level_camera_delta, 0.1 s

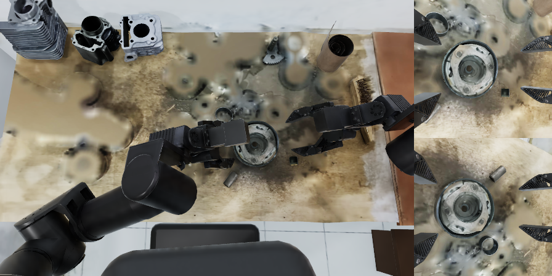R 230 739 214, -51 86 4, -16 -14 98, 71. L 56 740 187, 48 86 19, 15 14 -98, 70. Camera 853, 0 96 27, 100 0 0

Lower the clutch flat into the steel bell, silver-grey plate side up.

R502495500500500500499 L499495499500500500499
